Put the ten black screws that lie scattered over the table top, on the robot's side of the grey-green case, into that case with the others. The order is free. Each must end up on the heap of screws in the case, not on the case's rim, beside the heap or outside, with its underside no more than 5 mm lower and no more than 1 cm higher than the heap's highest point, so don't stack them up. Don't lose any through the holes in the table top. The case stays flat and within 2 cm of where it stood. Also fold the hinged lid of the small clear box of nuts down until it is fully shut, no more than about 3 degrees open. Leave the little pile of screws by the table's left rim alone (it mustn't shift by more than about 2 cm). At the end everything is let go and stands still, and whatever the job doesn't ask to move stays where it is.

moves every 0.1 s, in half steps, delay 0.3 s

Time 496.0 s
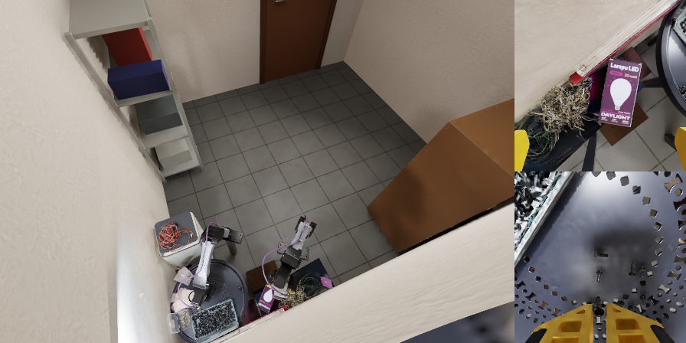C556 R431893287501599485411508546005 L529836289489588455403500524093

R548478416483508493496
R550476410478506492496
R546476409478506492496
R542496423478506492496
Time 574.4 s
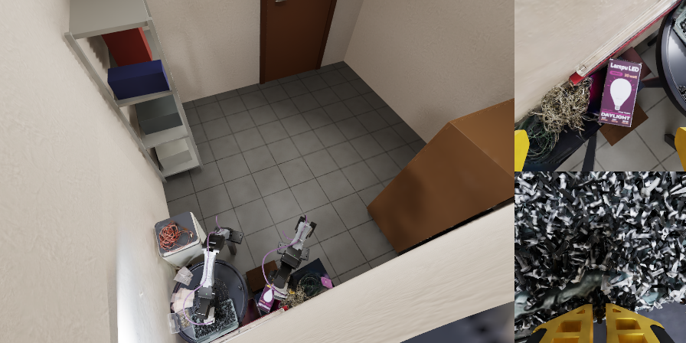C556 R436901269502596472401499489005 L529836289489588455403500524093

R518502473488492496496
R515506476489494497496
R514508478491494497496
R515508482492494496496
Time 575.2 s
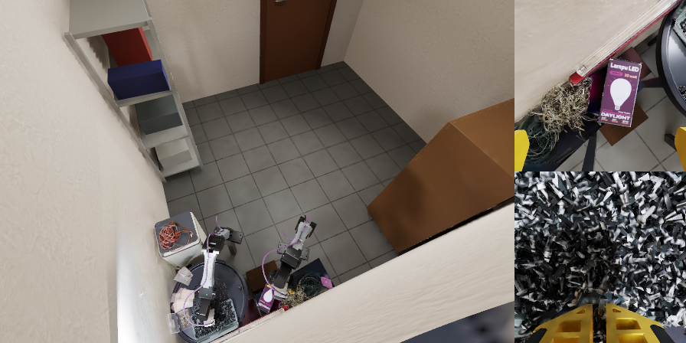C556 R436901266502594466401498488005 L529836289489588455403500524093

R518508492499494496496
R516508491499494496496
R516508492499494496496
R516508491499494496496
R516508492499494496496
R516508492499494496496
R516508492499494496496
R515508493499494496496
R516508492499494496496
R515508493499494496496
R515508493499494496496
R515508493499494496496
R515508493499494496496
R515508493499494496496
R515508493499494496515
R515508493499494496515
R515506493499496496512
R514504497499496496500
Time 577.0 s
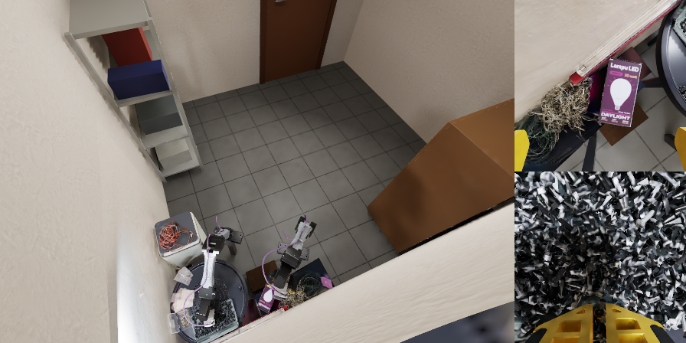C556 R436901265502594466401498488007 L529836289489588455403500524093

R515504499501496496500
R515504499501496496500
R514468497497496497500
R515434495494496496500
R512414511504486501500
R509396527515478506500
R505410553522472509500
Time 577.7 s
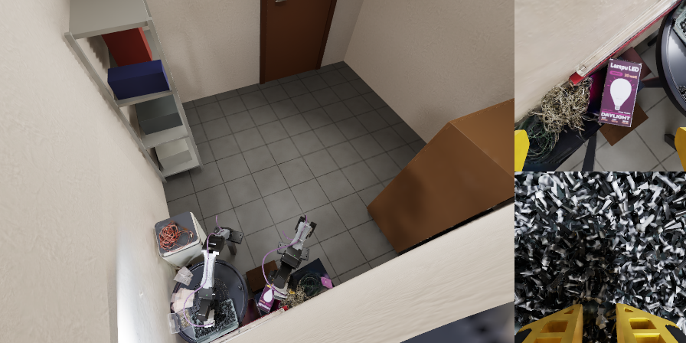C556 R436901265502594465401498488018 L529836289489588455403500524093

R503440585528472509500
R501466599530476509500
R498462606529474511500
R494452608528472514500
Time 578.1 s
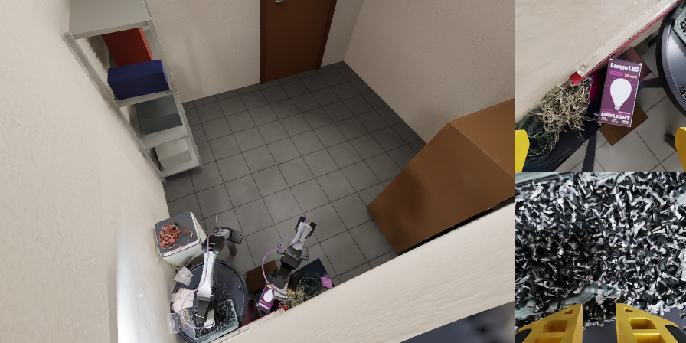C556 R436894268503596474403497477019 L529836289489588455403500524093

R491442581516480511500
R492442583517478513500
R491448587519476513500
R491452579517480513500
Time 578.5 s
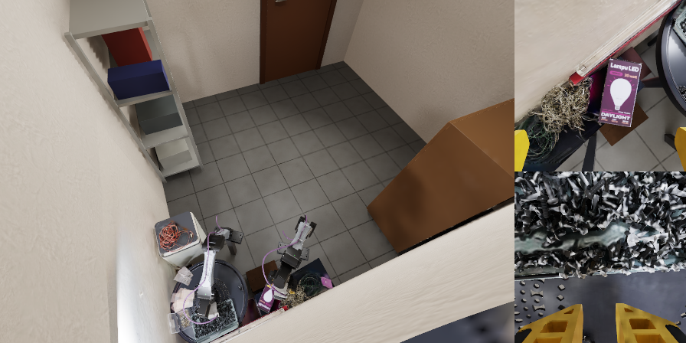C556 R437896281503599491406500466019 L529836289489588455403500524093

R489466569509486509500
R489478554501492508500
R489486548496496508500
R489476523490498508500
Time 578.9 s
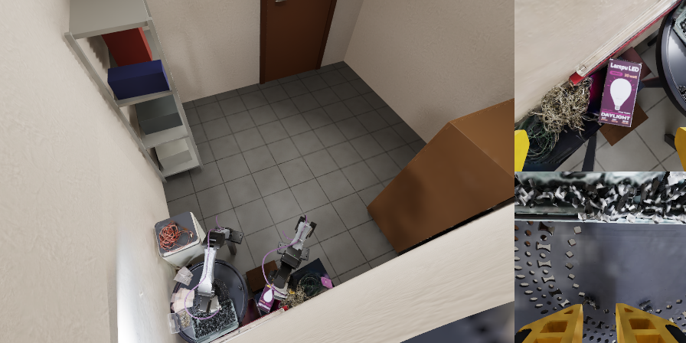C556 R436897290501600500410501457019 L529836289489588455403500524093

R489472499485498507500
R491470486485500505500
R494472487487500504500
R495476491489500504500
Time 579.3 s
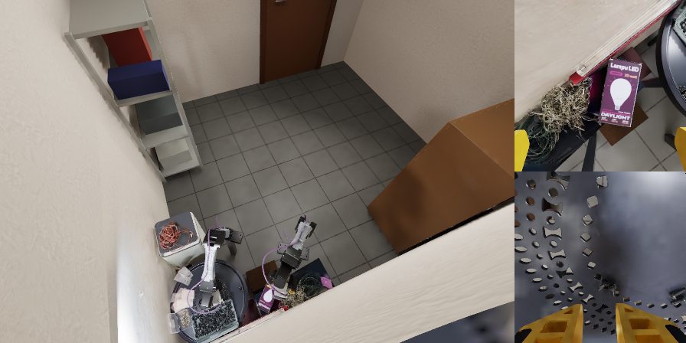C556 R437901298501600505410503456019 L529836289489588455403500524093

R498480494491500503500
R498484494492500503500
R500484494494500500500
R498484494494500502500
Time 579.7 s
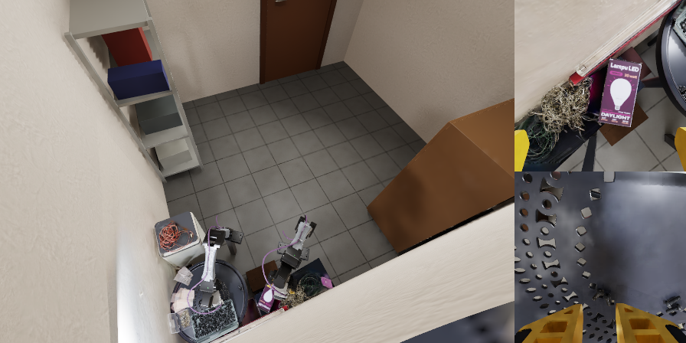C556 R437902296500600502410501455019 L529836289489588455403500524093

R499482498
R498482501
R497482503
R499482503
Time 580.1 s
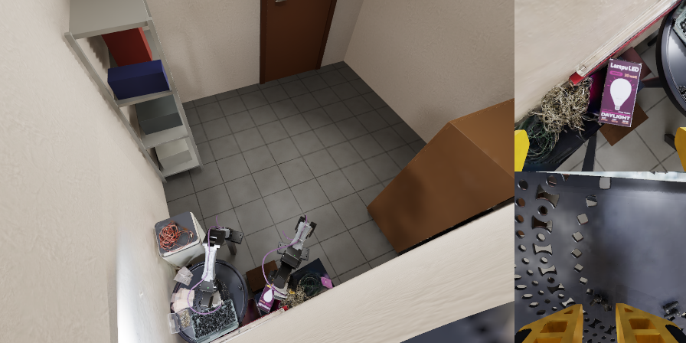C556 R437903295500600500410500455019 L529836289489588455403500524093

R499482503
R499482503
R499482503
R499482503
R499482503
R499484503
R499484503
R499484503
R499484503
R499484503
R499484503
R499484503
R498488501
R498494501
hold
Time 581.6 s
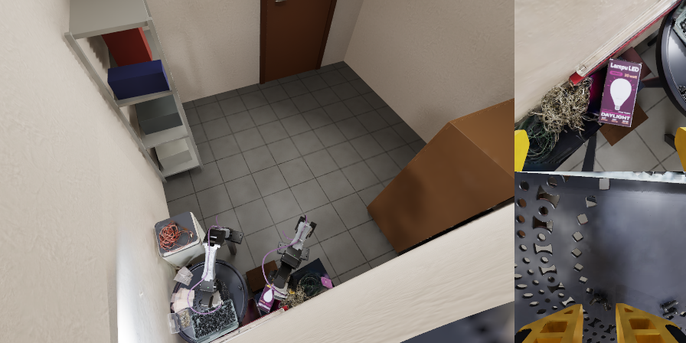C556 R437901295500600499410500455019 L529836289489588455403500524093

hold
R498510501
R500518500
R500526500
R499526498
R498528494
R499530490
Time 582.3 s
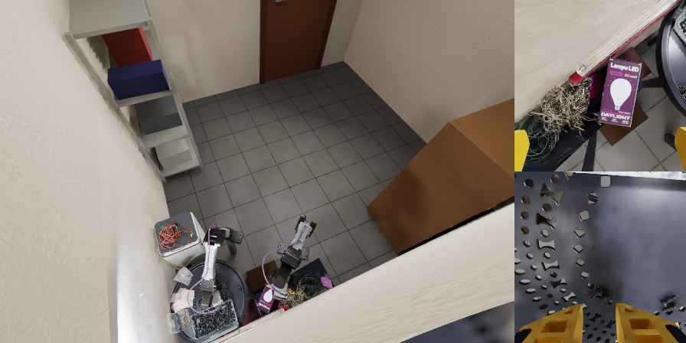C556 R437902296500600500410500455019 L529836289489588455403500524093

R499532492
R499532492
R499532492
R499530492
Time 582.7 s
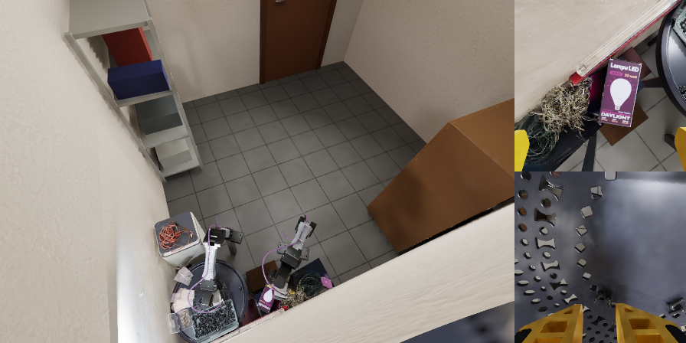C556 R437903297500600500410500455019 L529836289489588455403500524093

R499530492
R499530492
R498532494
R499532496
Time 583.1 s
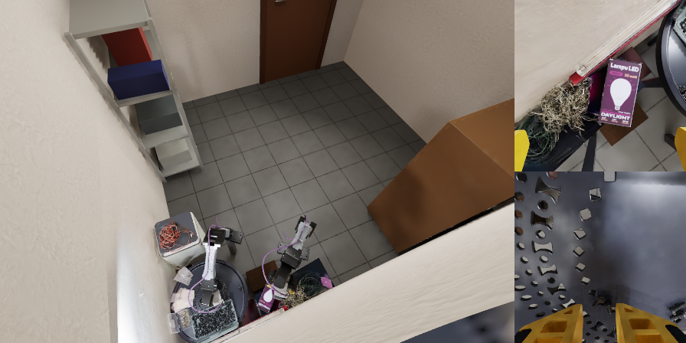C556 R437904296500600499410499455019 L529836289489588455403500524093

R499530496
R499530496
R499528496
R499528496
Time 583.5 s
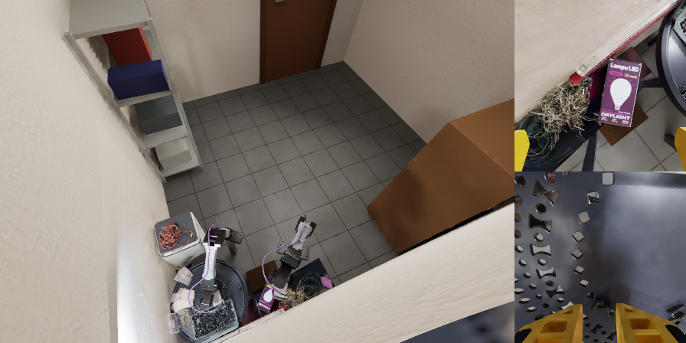C556 R437904296500600498410499455019 L529836289489588455403500524093

R499528496
R499528496
R499528496
R499528498
R500522500
R500512500
R501506497
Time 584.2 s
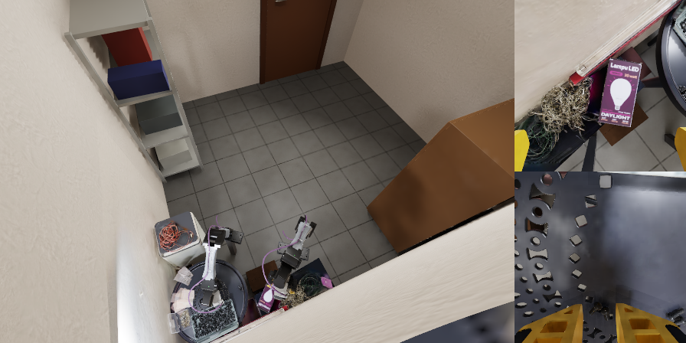C556 R437905296500600498410499455019 L529836289489588455403500524093

R501504497
R500504500
R500504500
R500504500
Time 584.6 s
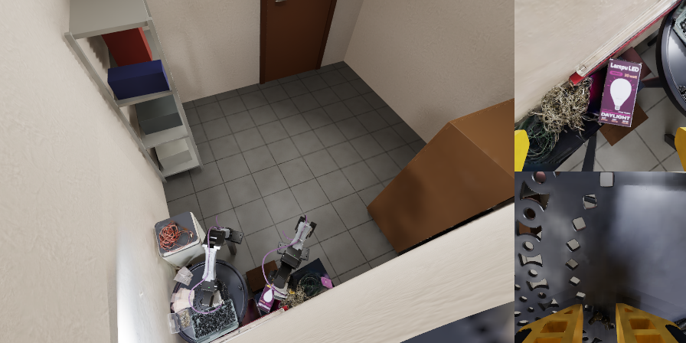C556 R436907296500600499410499455019 L529836289489588455403500524093

R502504499
R502504499
R500504500
R500504500
R500504500
R502504499
R502504499
R500504500
R500504500
R500504500500500500482
R502504499500500500482
R502504499500500500494
R501504502
R501504502
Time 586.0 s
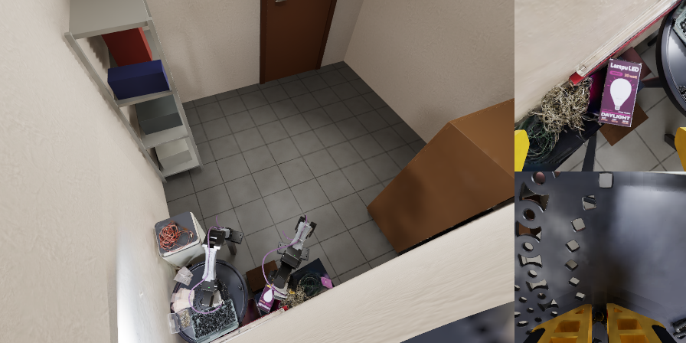C556 R436907295499600498410499455005 L529836289489588455403500524093

R501504502
R501504502
R501504502
R501504502
R501504502
R501504502
R501504502
R501504504
R501504504
R501504504
R500470500499500498496
R501436497496500499496
R508400485484496497496
R515364474472492492496
R527378447466490492496
R539408426468488492496
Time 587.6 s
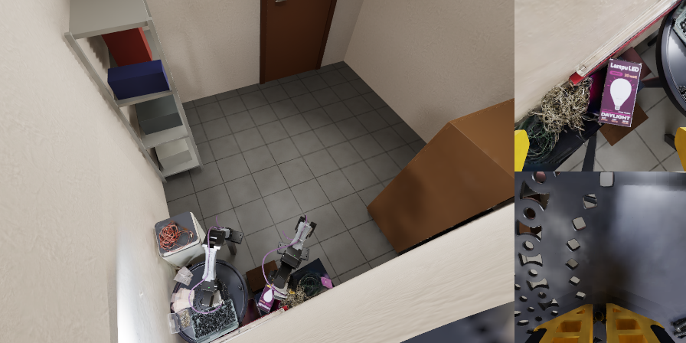C556 R436906296500600499410499455005 L529836289489588455403500524093

R548448423475488489496
R552468415477488487496
R547480406475490487496
R540478406473492488496
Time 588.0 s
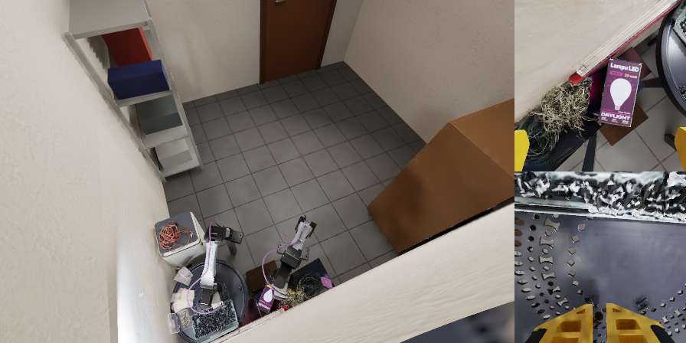C556 R438894289499599486412492453005 L529836289489588455403500524093

R537490416471492489496
R535500427473492488496
R530510439475492487496
R530518450479492488496
